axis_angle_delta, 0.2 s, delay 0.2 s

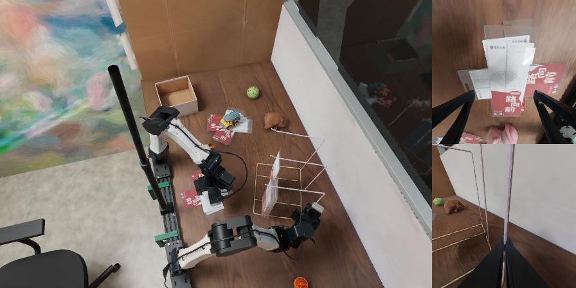R 568 -175 149, 78 61 -16, 62 -79 -1, 3. L 201 21 63, -2 -2 -100, -100 -4 2, 91. Camera 101 -458 1240, 13 51 -85, 97 -24 0

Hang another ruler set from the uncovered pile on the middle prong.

right position: 0.0 0.0 0.0; gripper: 0.0
left position: -0.8 0.3 -2.0; rotation: 0.75 -0.02 -0.66 2.7; gripper: 9.1
